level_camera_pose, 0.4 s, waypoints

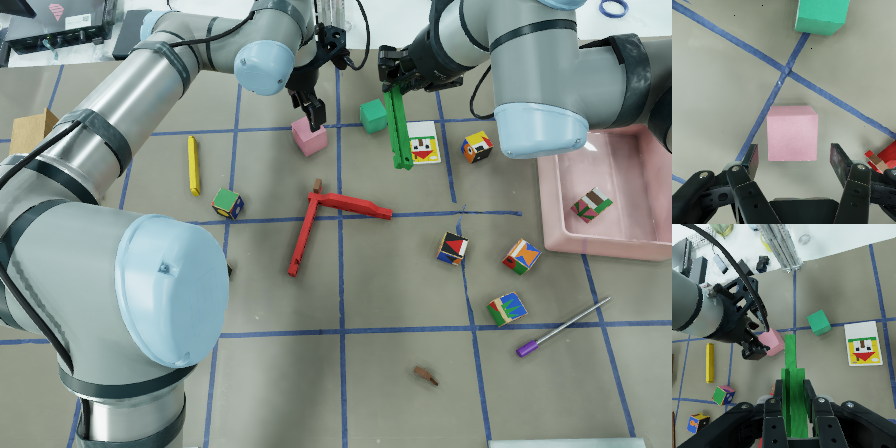R 72 505 461, -36 86 37, 93 37 5, 24. L -92 707 569, 1 100 0, 52 0 -85, 72. Camera 801, -4 91 41, 100 4 0
R518626365464586537593537505024 L477677392501600500552500415072

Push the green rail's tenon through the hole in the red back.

R517625365463585537592538506000
